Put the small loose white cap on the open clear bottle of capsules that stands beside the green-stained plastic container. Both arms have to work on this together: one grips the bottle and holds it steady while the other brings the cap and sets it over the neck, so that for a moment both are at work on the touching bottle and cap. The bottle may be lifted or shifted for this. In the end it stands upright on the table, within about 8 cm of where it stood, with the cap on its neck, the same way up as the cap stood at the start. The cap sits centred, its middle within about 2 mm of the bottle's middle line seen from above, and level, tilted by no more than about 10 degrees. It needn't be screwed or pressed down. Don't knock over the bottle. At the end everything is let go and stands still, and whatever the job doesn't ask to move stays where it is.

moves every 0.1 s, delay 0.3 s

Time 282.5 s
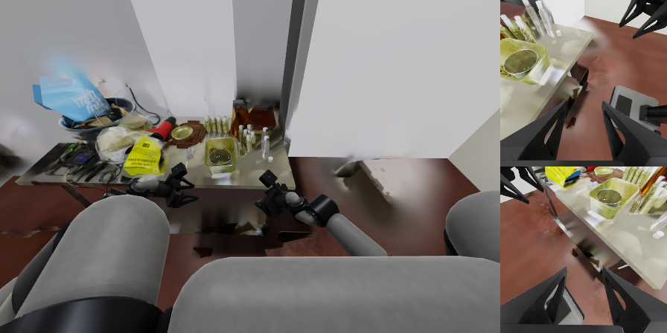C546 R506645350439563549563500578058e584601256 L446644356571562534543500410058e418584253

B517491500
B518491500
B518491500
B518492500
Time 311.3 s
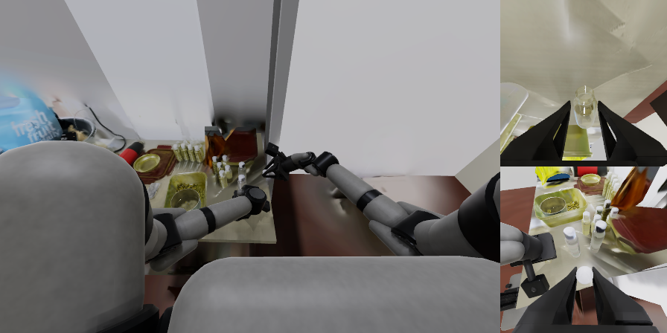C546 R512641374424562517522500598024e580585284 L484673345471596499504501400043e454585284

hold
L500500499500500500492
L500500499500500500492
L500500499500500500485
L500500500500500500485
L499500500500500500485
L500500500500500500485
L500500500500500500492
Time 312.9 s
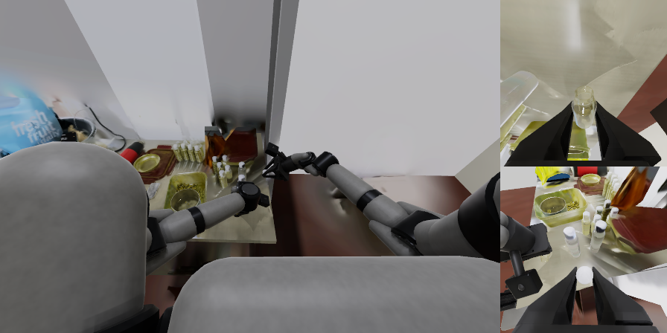C546 R512641374424562517522500598024e580585284 L484665347486599505509506401033e445584280

L495494500506494484490
L494493501507494485490
L495493501507495485490
L496494500506495484490
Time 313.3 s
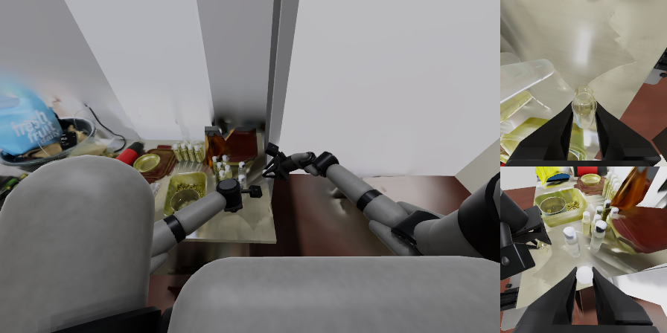C546 R512641374424562517522500598024e580585284 L482661348507599513521512403033e438587270

L495493502506494484490
L496493503507494484490
L497493504507494484490
L497494505507494484490
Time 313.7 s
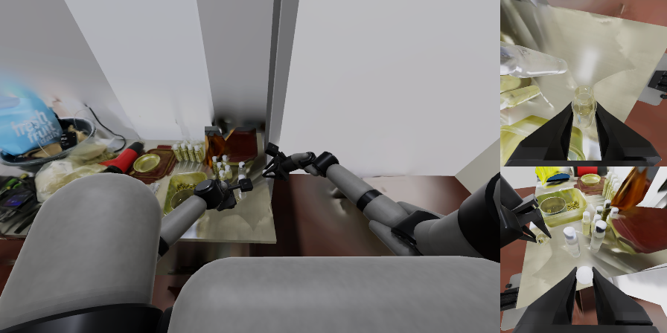C546 R512641374424562517522500598024e580585284 L480657350526593524533515407033e434591260

L497493507507494484490
L498492509507494483490
L499492511507494483490
L497493512507493483490
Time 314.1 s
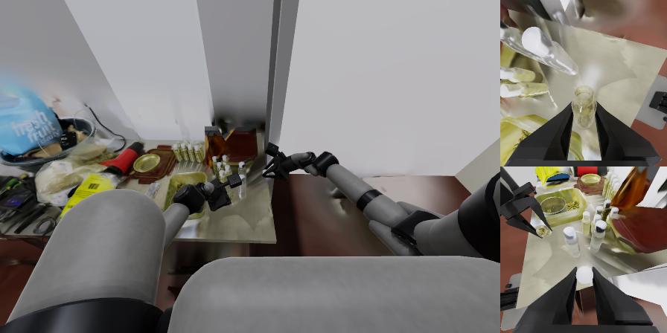C546 R512641374424562517522500598024e580585284 L477654353543583536544516411033e435595251

R491497497500500502500 L496495513507492483490
R482494494500500503500 L496495514507492483490
R471490491501500505500 L497495513506493485490
R464489488501501506500 L496495513506494487490
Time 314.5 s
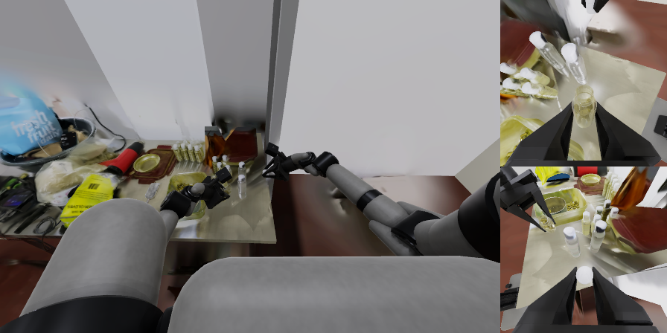C546 R512641374424562517522500598024e580585284 L476650358557567547554513417033e439599247

R466492487500501505500 L497495512505495489490
R467492487500500505500 L496496511505495489490
R466490489500501506500 L496494512505495489490
R464489488500501506500 L495495512505495489490
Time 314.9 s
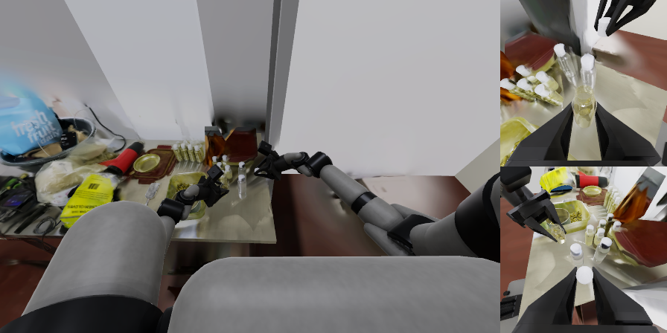C546 R501636371420557518521500598024e578587283 L475649363564552556562508422033e444602247

R466492488500500505500 L496494511505496491490
R471494491500500505500 L497494509504496493490
R476496494500501504500 L498495507503497494490
R480498494500501503500 L497496506503498495490
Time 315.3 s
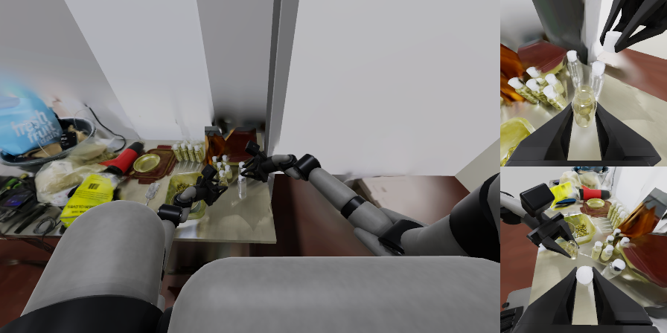C546 R488631368416551518521500598024e574590282 L473648366567540563567504426033e448604248

R483499495500500503500 L497496505502498496490
R490501496 L498496504502498498490
R492503498 L498497503502499498490
R491504499 L498497503502499498490
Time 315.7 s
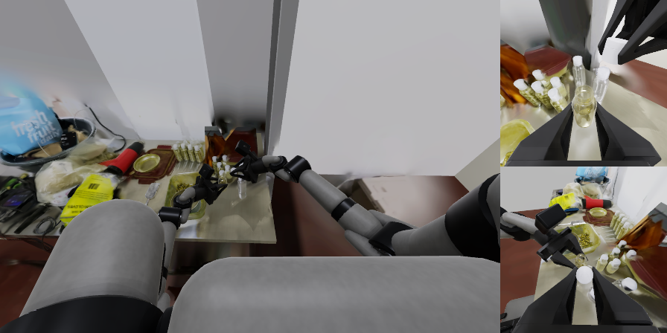C546 R480629366414547519521501598024e570591282 L473647368568534565569501428033e449604249

R490504499501501501500 L497498503501498497490
R490503500 L498497504501499497490
R491504500 L498498503501499498490
R491505499500500501500 L498498503502499498490
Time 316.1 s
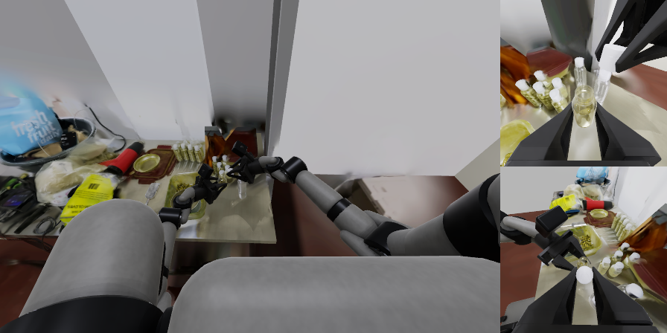C546 R478629366413546519521501598024e568591282 L473646369568532566570501428033e450604250

R493502499 L498498502
R495502498 L498499501
R498502498 L498499501
R498502498
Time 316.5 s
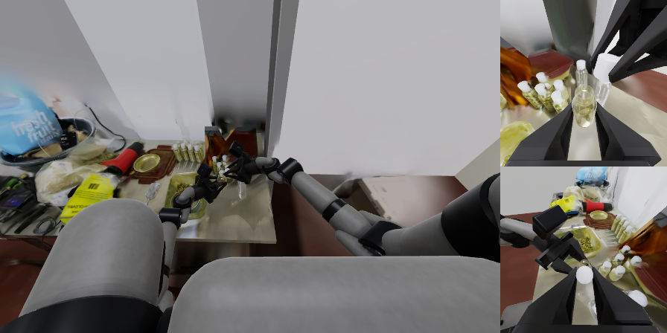C546 R475630367413545519522500598024e566592283 L473646369568530567570500429033e451604250

R498502498
R498502498
R499502499
hold
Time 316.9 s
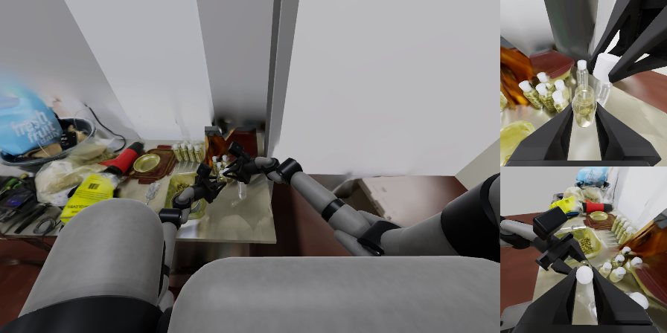C546 R475630367413545519521500598024e566592283 L472646369568529567571500429033e451605250

hold
hold
hold
R494501501
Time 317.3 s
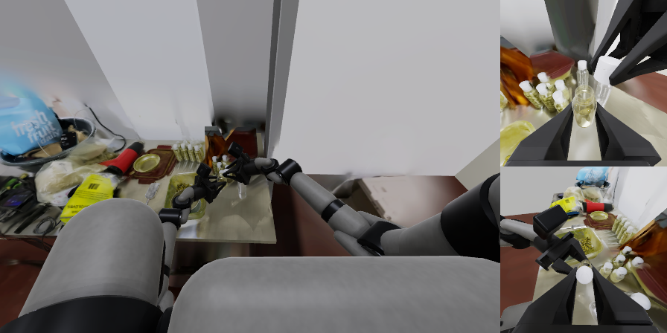C546 R474631366413545519522500598024e565592283 L472646370568529568571500429033e451605251

R489502502
R487502503
R488501504
R493503504
R497503503
R499503502
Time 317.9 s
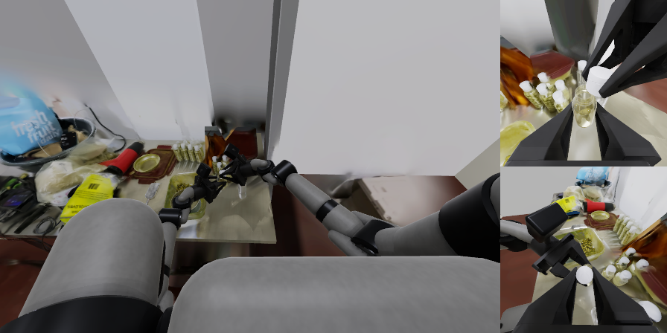C546 R470633367413545519522501598024e562592283 L472646370568529568571500429033e451605251

R499503502 L502499500
R498502503 L502499500
R498502503 L501498500
R500503502499500496500 L502498500
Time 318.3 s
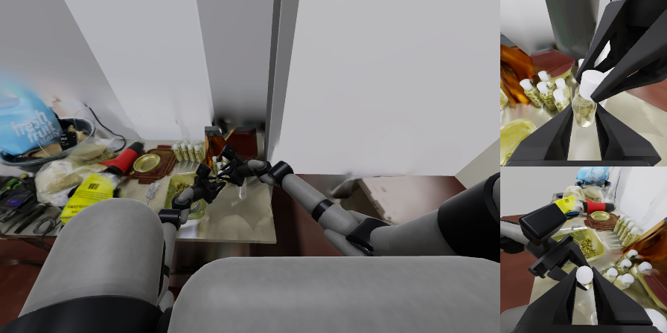C546 R469634367412544519521500598024e560591284 L471646369567530568571500430033e451605250

R501505501498500492500 L502498500
R501507500497500489500 L501499501
R501506501497500488500 L500498502
R501506501497500489500
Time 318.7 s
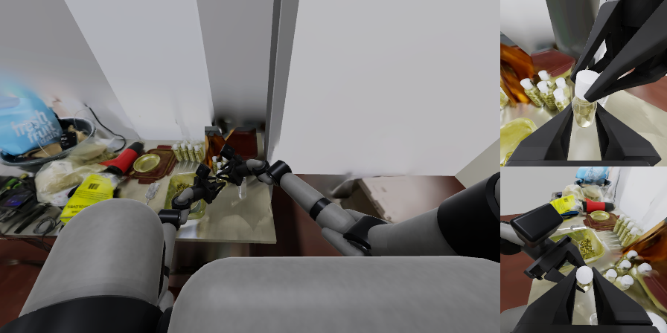C546 R468635368415550519522500598024e559590286 L472646369568530568571500429033e451605250

R500507500497500491500
R501505500498500495500
R501502499 L499502499
R501502499
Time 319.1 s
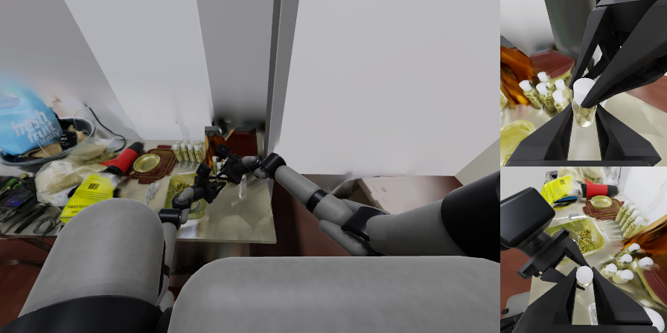C546 R468637368422560518522500598024e558587289 L472646370568529567571500429033e451605250

R501502499 L500502499
R501502499
R501502499
R501502499
R501502499
hold
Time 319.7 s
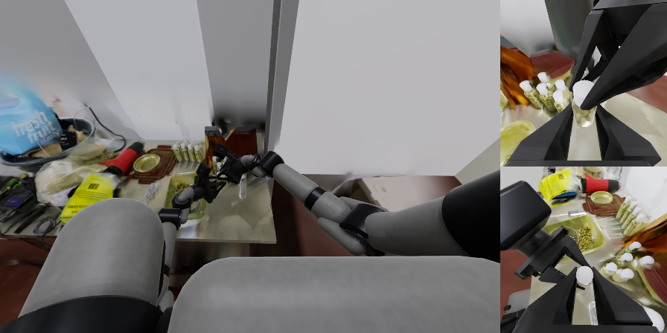C546 R468637368423562517522500598024e557587290 L472646369568529567571500429033e451604251

hold
R501501500500500500518
R500500500500500500518
R500499500500500500513
R500498501
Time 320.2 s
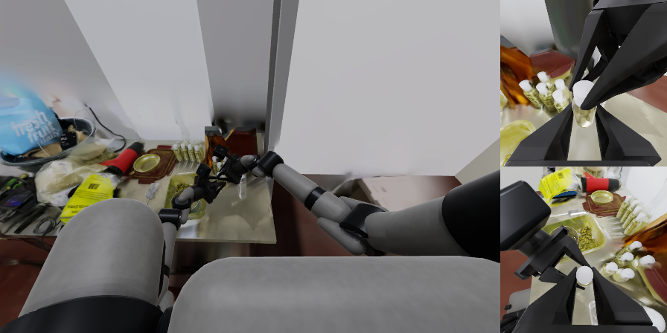C546 R468637368423562517522500598029e557587290 L472646369568529567571500429033e451605250

R499498501
hold
hold
R508494502
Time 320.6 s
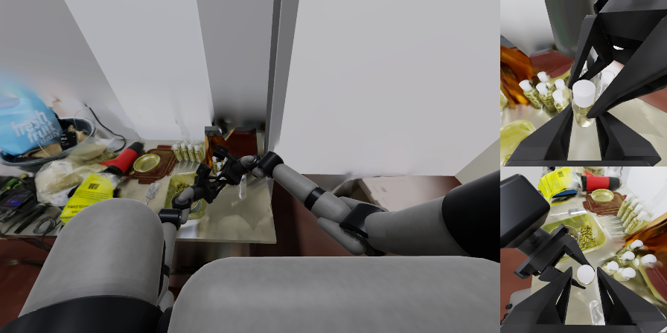C546 R468638368424562517522501597041e558587289 L472646369568529567571500429033e451605250

R515491503
R525486505 L500501500500498500490
R532484507 L501501500500495500490
R528486509 L502501499499496500490
R522489507 L502506497498492500490
R519491503 L502507497499488500490
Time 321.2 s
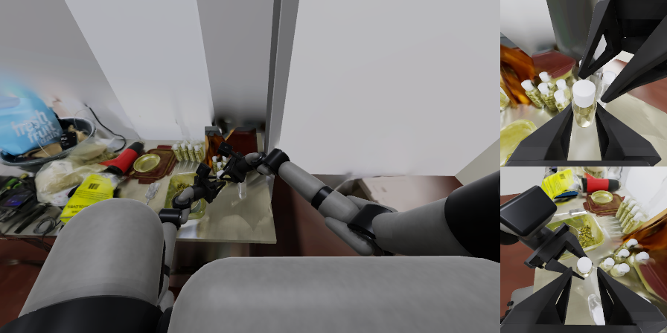C546 R475633369423562516521501598041e563586289 L472645370566528570573501431033e452605250

R512492502 L505508496499484499490
R508497504 L506511494498483499490
L505510495499482500490
L504509496499482500490
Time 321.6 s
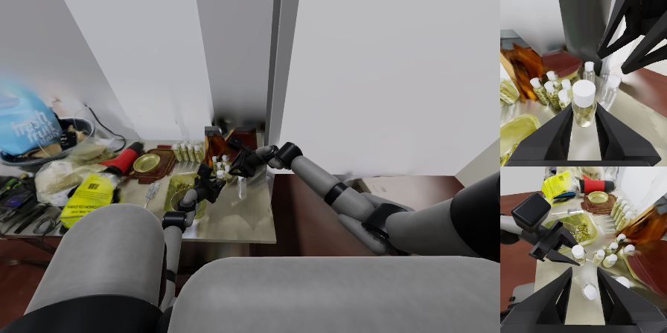C546 R482629371424562517522500598041e568585289 L472646370554529579583501444033e457607246

L503508497499482499490
L503508497499482499490
L502513497499482500490
L503518496499482500490
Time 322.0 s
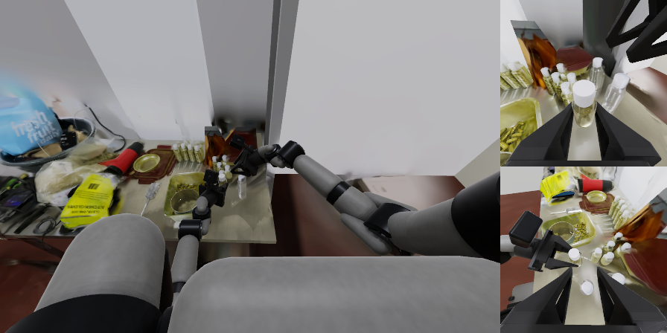C546 R483629371424562517522500598041e569585289 L473649369529529591595500470033e467610241

L502521497499483499490
L502523497499485499490
L501521498500491499490
L502517499500497500490
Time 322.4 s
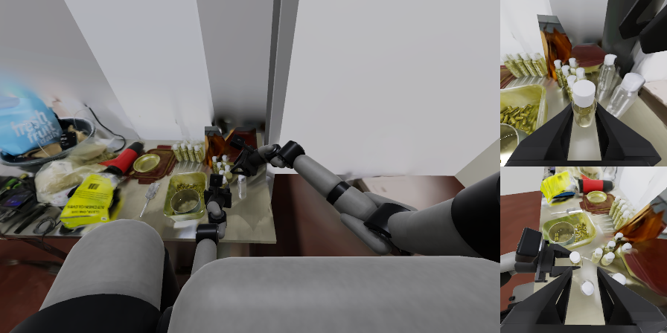C546 R483629371424562517522501598041e569585289 L473654369508529595600500492033e475610241

L500512501
L497509501500499501490
L498509500
L499507499
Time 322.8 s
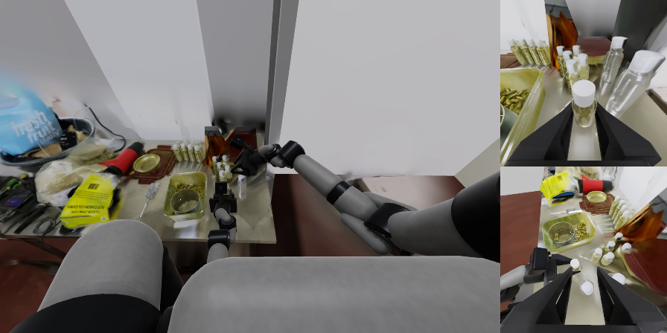C546 R483629371424562517522501598041e569585289 L474661368501529596600500499033e479610243

L499507500
L498507500
L498509500
L498506499
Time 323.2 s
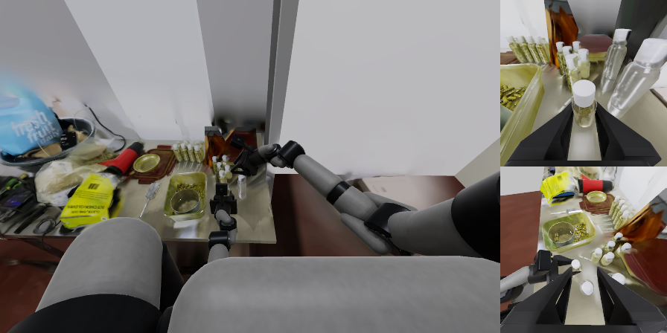C546 R483629371424562517522501598041e569585289 L474663368501529596600500499033e479610245

L499503500
hold
hold
L499502499
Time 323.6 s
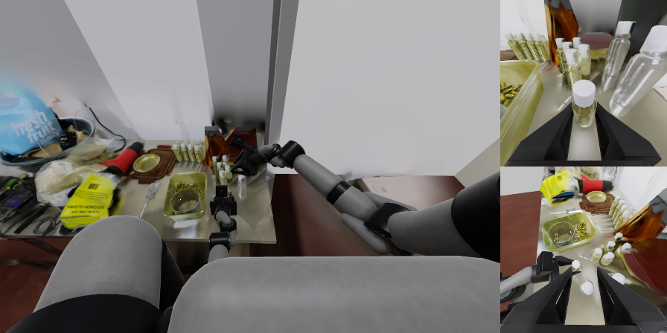C546 R483629371424562517522501598041e569585289 L474665368501529596600500499033e479610246

L499502499
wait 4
L500500500500499500516
L500500500500499500516
L500500500500500499513
hold
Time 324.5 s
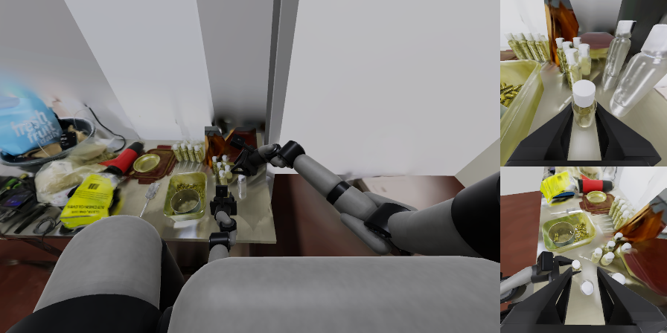C546 R483629371424562517522501598041e569585289 L473665368500529596600500500035e479610247

hold
hold
hold
L500498491
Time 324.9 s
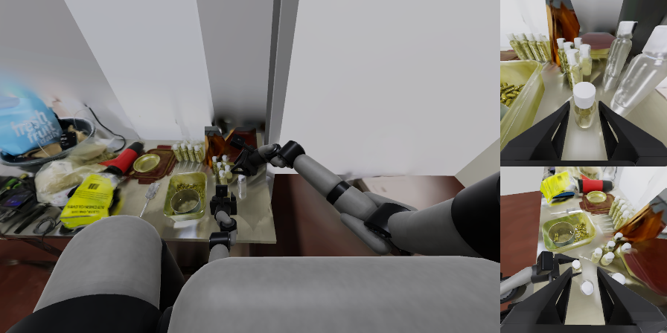C546 R483629371424562517522501598041e569585289 L473665369500529596600500500047e480610245

L500496483
L501487475496502500500
L504480472491504500500
L502476480492504501500
L502481487493504500500
L503491493496503500500
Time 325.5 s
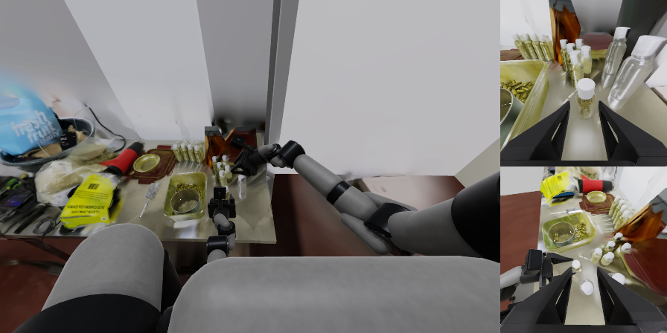C546 R483629371424562517522501598041e569585289 L473659361501534594600500499047e479610238

L503497497
L503502498
L503502498
L503502498
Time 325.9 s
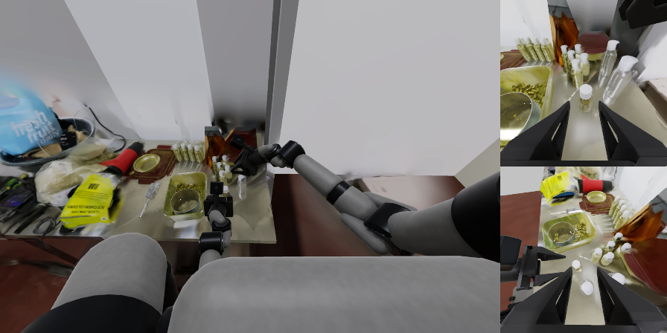C546 R483629371424562517522501598041e569585289 L472653359503538592600500496047e478610231

L503502499
hold
hold
hold
hold
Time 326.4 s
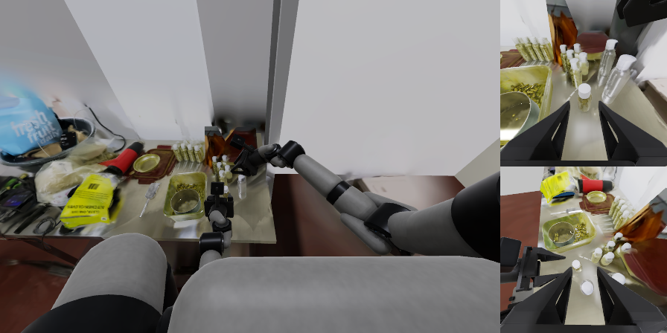C546 R483629371424562517522501598041e569585289 L473654358504539592600500496047e478610231

hold
hold
hold
hold
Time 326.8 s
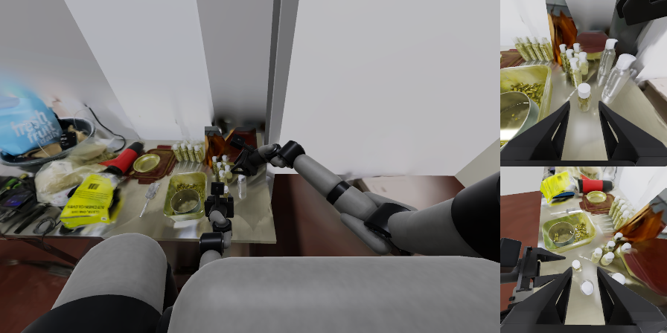C546 R483629371424562517522501598041e569585289 L473654358504539592600500496047e478610231

hold
hold
hold
hold
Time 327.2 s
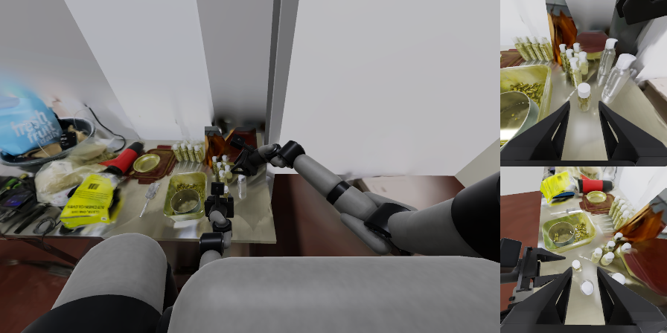C546 R483629371424562517522501598041e569585289 L473654358504539592600500496047e478610231

hold
hold
hold
hold
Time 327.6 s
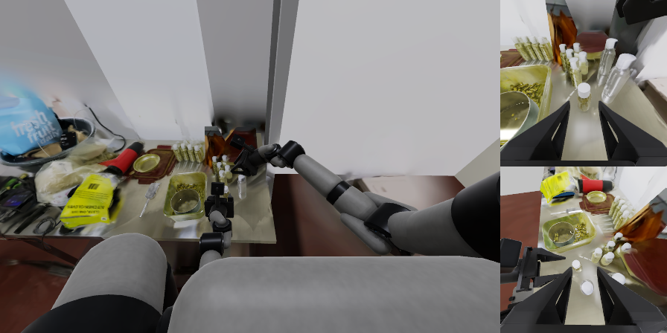C546 R483629371424562517522501598041e569585289 L473654358504539592600500496047e478610231

done
